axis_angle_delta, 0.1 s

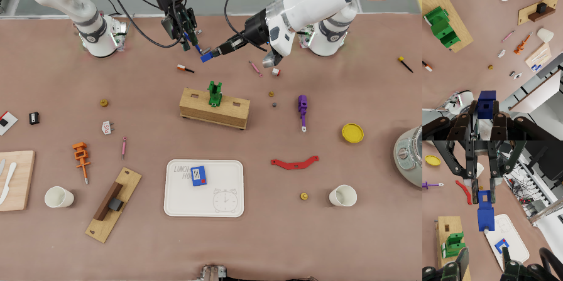R 317 -61 398, 65 39 -66, 76 -43 49, 44. L 353 23 414, -2 -77 -64, 76 -43 49, 20. Camera 852 20 1050, -33 -2 -94, -1 100 -2

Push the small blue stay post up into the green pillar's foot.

right position: 0.4 1.2 0.3; rotation: -1.00 0.03 -0.02 0.4; gripper: 4.4
left position: -0.1 0.1 0.0; rotation: 0.00 -0.92 -0.38 0.2; gripper: 0.0
